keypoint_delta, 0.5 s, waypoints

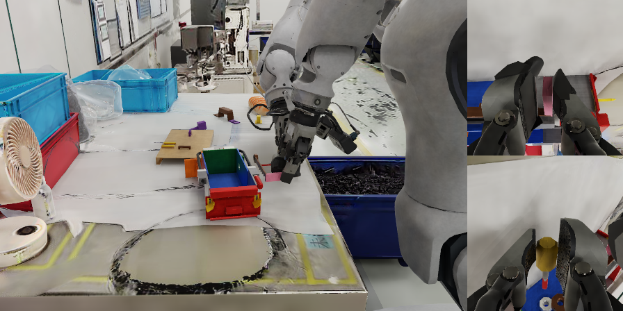R 133 363 853, 11 71 -70, 12 -71 -70, 16. L 104 346 740, -25 96 -8, 16 -4 -99, 7. Camera 400, 0 38 93, 100 0 0

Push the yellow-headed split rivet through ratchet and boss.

R500500500502489489498512512 L498511500500500508502499494
